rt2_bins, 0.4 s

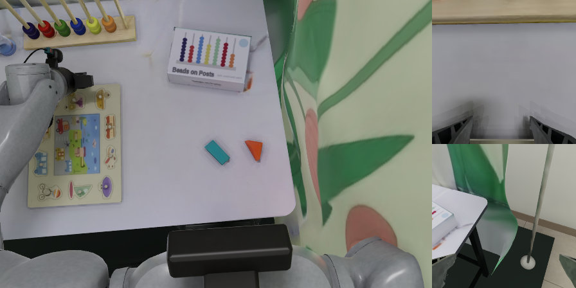R 350 -387 315, 73 34 -59, 40 -91 -2, 78. L 466 342 20, 41 0 -91, -1 -100 0, 45. Camera 87 12 996, 20 -1 -98, -6 -100 0

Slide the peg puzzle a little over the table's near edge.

0 128 128 128 128 128 128 0 128 128 121 128 128 128 109
